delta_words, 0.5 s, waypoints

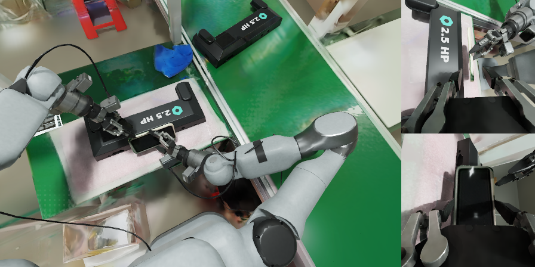R -133 803 271, -79 35 50, -17 -91 38, 88. L -198 738 274, 60 79 -13, 36 -41 -83, 47. Camera 880, 6 94 35, 100 -7 0

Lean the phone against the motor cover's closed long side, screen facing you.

R tipaway 0 close 41 L right 22 down 32 near 5 tipaway 0 close 1
